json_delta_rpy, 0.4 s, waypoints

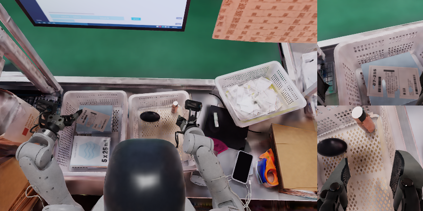R 458 -154 202, 72 12 -69, -8 -97 -25, 54. L 460 357 307, 93 -24 -26, -25 -97 0, 121. Camera 42 -32 1259, 41 0 -91, 3 -100 1

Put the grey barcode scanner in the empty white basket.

{"right": {"position": {"x": -91.6, "y": -128.7, "z": -41.4}, "rotation": {"roll": 4.0, "pitch": 16.4, "yaw": -4.9}, "grip": 0.63}}
